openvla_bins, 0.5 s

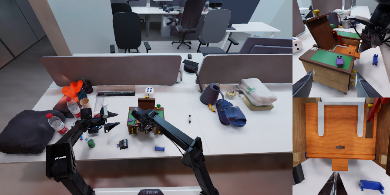R -6 204 826, -3 43 90, 100 1 3, 0. L -186 136 801, 93 -11 34, 31 70 -65, 65. Camera 865, 1 -69 -72

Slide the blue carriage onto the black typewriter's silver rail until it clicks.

163 131 108 108 70 96 31 128 128 128 128 128 128 186
